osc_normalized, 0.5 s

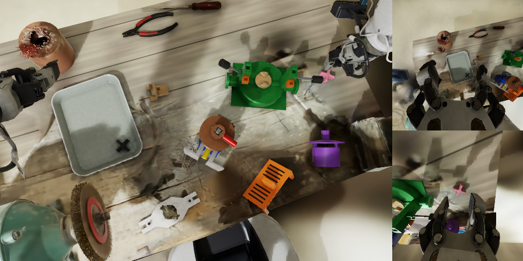R 521 -362 62, 8 -2 -100, -29 -96 0, 48. L 574 279 331, 69 -15 -70, -21 -98 0, 88. Camera 344 107 703, 19 -11 -98, -31 -95 4

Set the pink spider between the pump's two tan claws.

[-0.009, 0.002, -0.120, -0.009, 0.001, -0.011, 0.20, 0.000, 0.000, 0.000, 0.000, 0.000, 0.000, -0.46]
